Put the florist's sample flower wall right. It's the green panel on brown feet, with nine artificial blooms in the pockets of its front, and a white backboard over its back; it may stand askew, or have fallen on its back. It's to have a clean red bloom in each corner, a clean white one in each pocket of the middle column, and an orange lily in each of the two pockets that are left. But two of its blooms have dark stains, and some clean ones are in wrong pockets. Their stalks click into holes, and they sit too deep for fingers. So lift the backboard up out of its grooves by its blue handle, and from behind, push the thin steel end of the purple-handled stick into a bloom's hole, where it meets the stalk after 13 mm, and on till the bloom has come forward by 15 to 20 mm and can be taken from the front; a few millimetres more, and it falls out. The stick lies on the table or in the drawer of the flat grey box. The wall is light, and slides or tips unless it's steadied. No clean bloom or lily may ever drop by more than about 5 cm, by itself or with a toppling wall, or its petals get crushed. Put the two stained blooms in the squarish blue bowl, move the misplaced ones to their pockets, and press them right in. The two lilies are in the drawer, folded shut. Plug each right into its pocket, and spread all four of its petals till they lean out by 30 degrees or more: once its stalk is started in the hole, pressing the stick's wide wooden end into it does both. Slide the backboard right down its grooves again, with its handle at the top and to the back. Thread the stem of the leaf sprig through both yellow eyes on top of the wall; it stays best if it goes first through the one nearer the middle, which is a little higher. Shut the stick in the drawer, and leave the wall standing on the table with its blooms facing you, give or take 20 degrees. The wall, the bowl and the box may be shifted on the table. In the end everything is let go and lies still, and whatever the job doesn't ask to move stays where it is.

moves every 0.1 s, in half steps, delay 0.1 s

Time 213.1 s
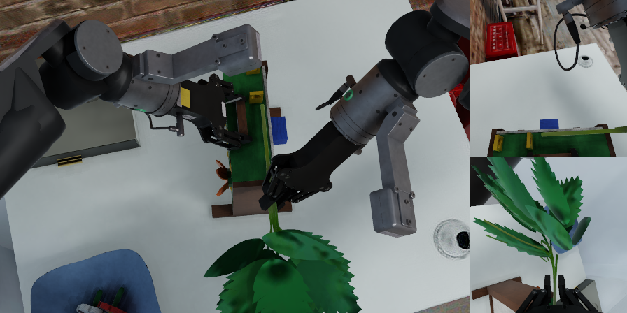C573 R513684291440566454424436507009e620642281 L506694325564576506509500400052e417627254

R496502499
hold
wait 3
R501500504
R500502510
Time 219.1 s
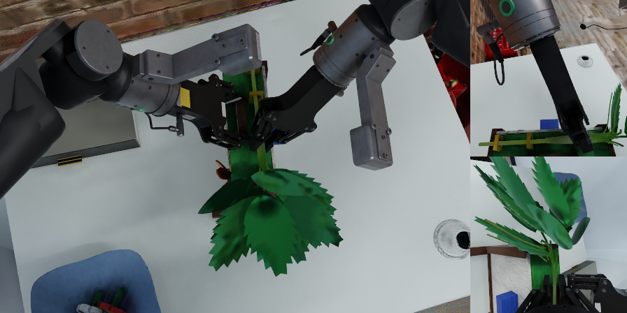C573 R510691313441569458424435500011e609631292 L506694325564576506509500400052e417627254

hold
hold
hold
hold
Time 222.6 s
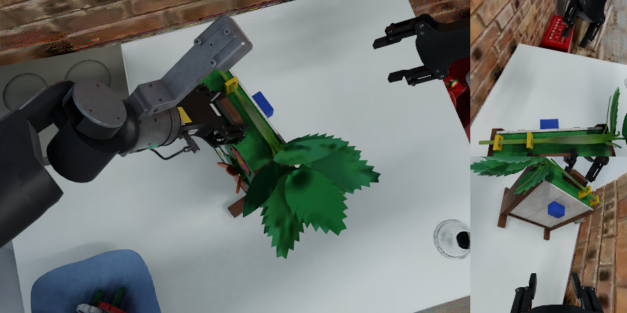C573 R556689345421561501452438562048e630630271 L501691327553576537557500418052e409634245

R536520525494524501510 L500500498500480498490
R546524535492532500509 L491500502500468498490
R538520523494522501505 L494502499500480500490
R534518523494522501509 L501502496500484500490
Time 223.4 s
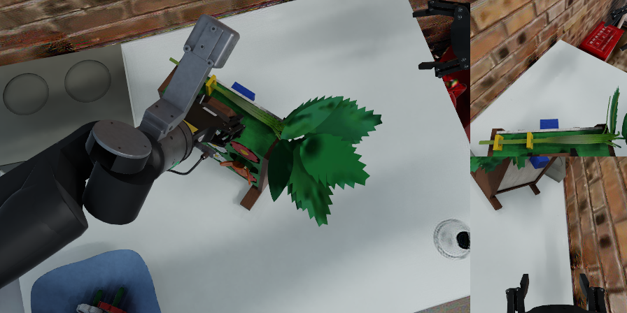C573 R572696357425561524481444581069e633631266 L497692328535576554584500445052e410643245

L491500504500466500490
L491500502502464500490
L496500501500464500490
L498500502500464500490
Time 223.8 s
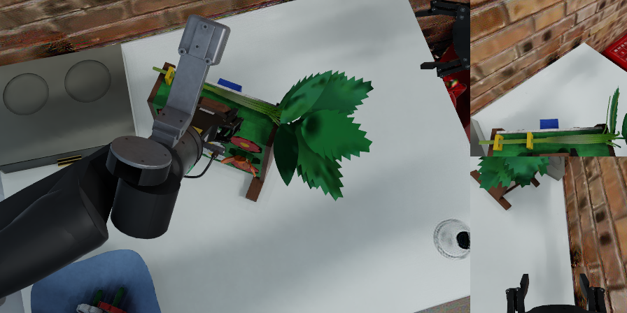C573 R572697357425561525481444581069e633632266 L495692328523577560593500464052e412644247

L497498504502464500490
L494500501502464500490
L493500503500464500490e532476535
L495502503500470500490e528454536
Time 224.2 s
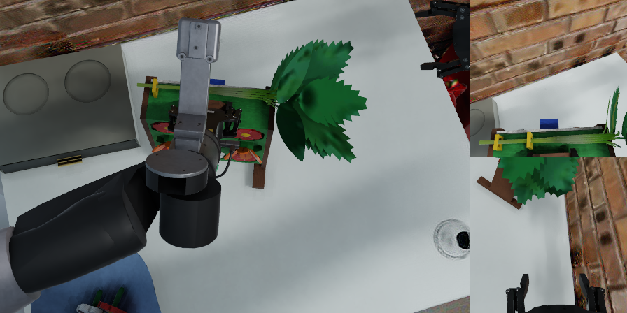C573 R572697357425561525481444581069e633632266 L493692328503577564600499496052e419646254

L492496509504476503490
L492502509504484503490
L495506507503492505490e515458515
L495510505e510462510
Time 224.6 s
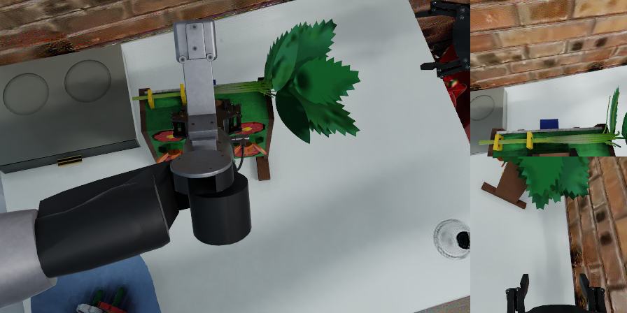C573 R572697357425561525481444581069e633632266 L492693328493577563599499512052e423638259

L497506507
L495506505
L497504504
L497504504e502486502
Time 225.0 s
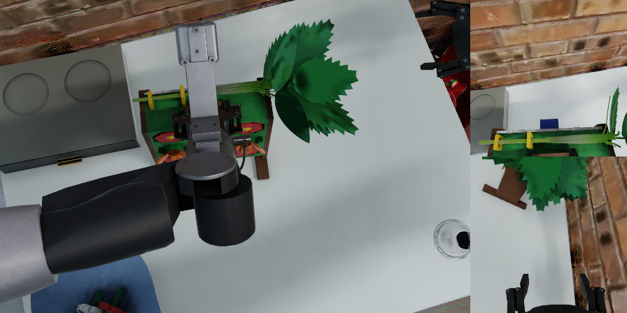C573 R572697357425561525481444581069e633632266 L492694329492577564599500512052e424634260

L497504504e502486502
L495504503
L495504503
L496504501
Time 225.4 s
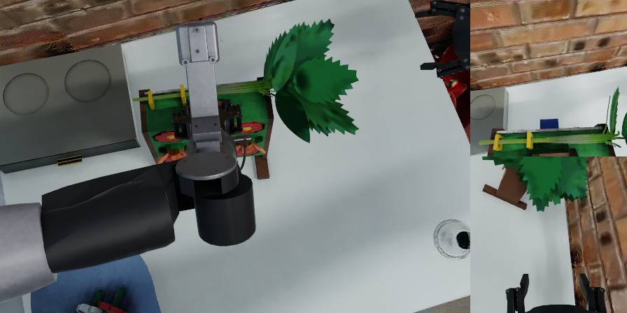C573 R572697357425561525481444581069e633632266 L492694329492576564599500512052e425632260

L496504501
L496504501
L496504501
L496504501
L496504501
L496504501
L498504502
L498504500
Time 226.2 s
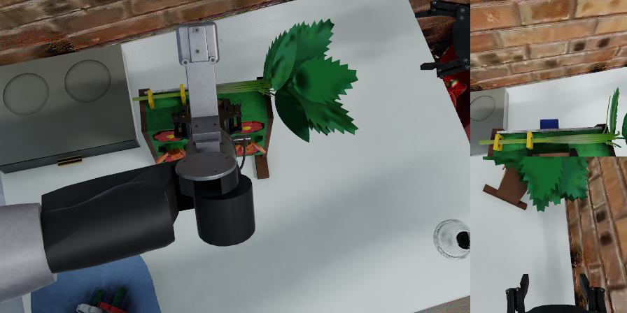C573 R572697357425561525481444581069e633632266 L492694329492576564599500512052e424632260

L498504500
L498504500498500500517
L498504500498500500517
L498502500498498500513
hold
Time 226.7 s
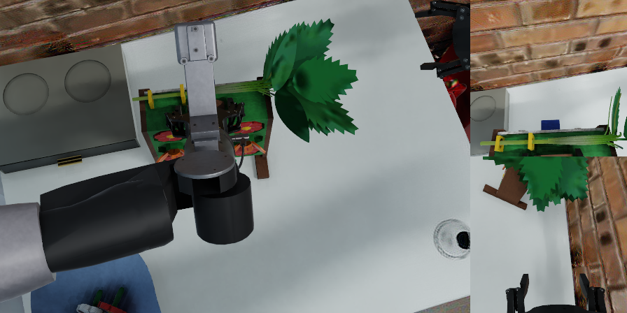C573 R572697357425561525481444581069e633632266 L491694329492576564599500513066e424632260

hold
L504502499
L504502499
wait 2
L504480478
L505456460500502500500
L500454465500514500500
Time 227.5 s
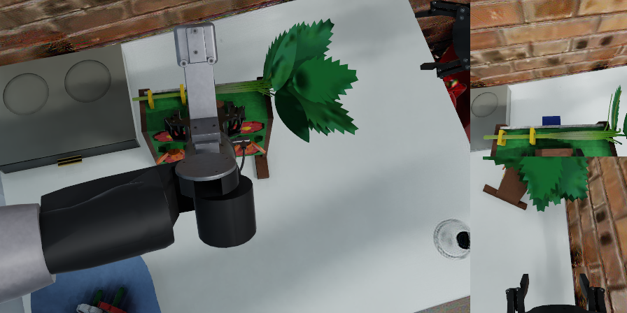C573 R572697357425561525481444581069e633632266 L491692326491577563599501513068e424630259

L493464474498522502500
L479478482493528503500e453454459
L478484488491536502500e448456450
L465484493493536505500
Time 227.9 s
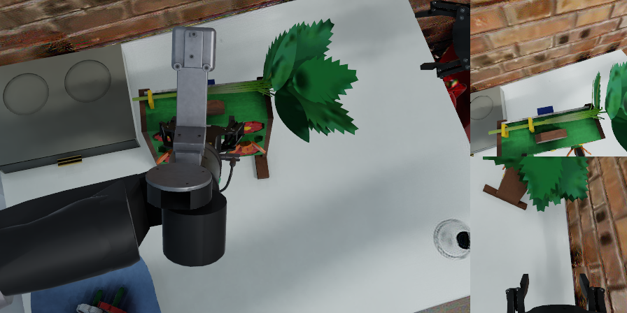C573 R572697357425561525481444581069e633632266 L491686321503580560600501494068e416624253

L467488490491534502500
L469490490491534502500
L469488490491536502500
L469488494491532502500
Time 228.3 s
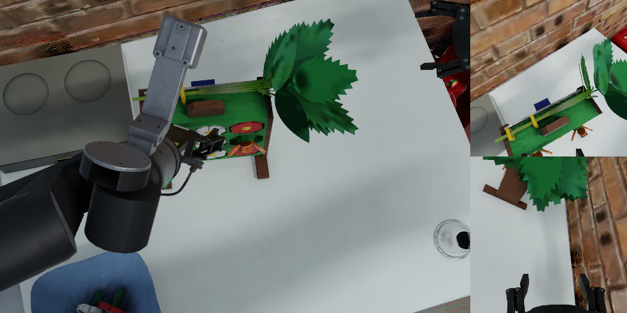C573 R572697357425561525481444581069e633632266 L486685318517584552594502466068e408620243

L474490497493524503500
L480492496495520503500
L488494498498510502500
L488494500498510500500
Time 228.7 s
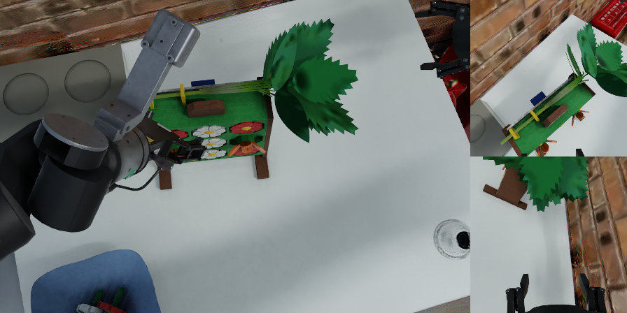C573 R572697357425561525481444581069e633632266 L482683317524586544586502449068e404620238

L489494496496516501500
L482496497496516501500
L485496495496518501500
L489498496496510499500e498484491
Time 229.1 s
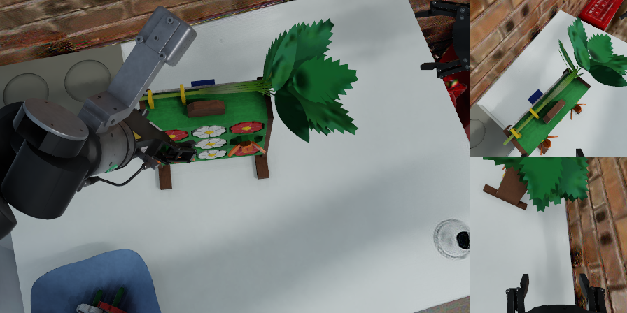C573 R572697357425561525481444581069e633632266 L480682316528588539579501439068e403620236

L496498501e501480496
L493498503
hold
hold
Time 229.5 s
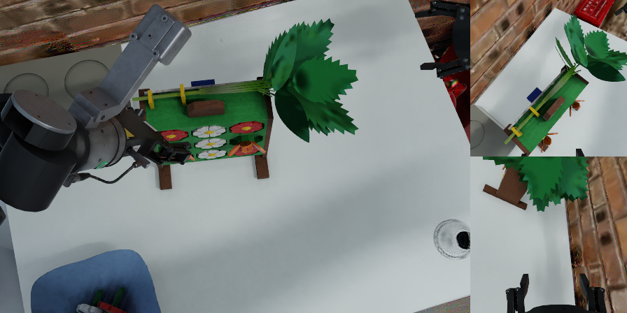C573 R572697357425561525481444581069e633632266 L479682316530588537578500437068e402619235

hold
hold
hold
hold
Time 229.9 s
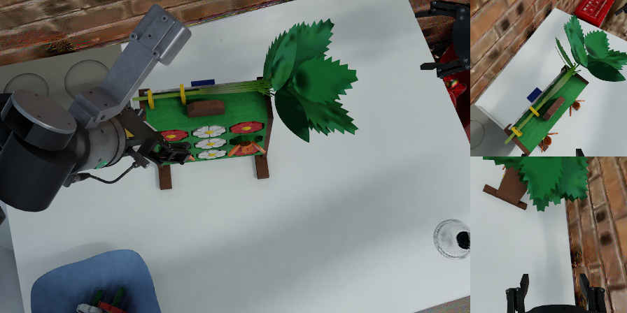C573 R572697357425561525481444581069e633632266 L479682316530588537578500437068e402619235

hold
hold
hold
hold
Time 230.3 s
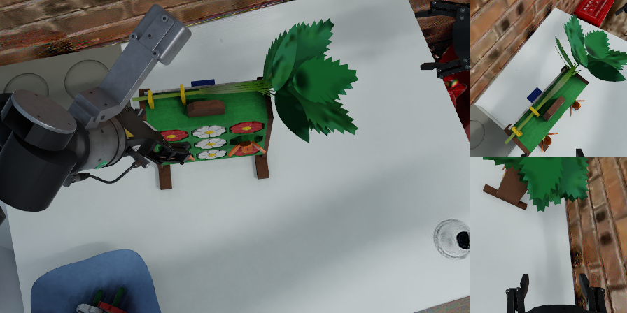C573 R572697357425561525481444581069e633632266 L479682316530588537578500437068e402619235

hold
hold
hold
hold
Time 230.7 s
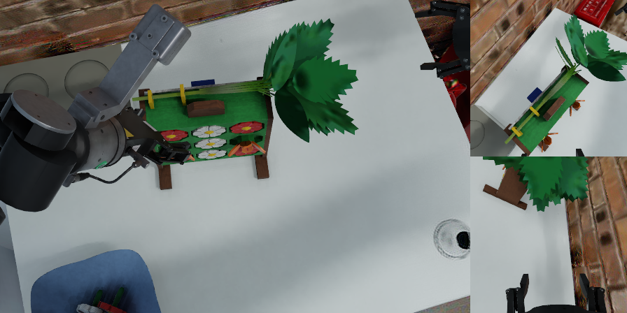C573 R572697357425561525481444581069e633632266 L479682316530588537578500437068e402619235

done
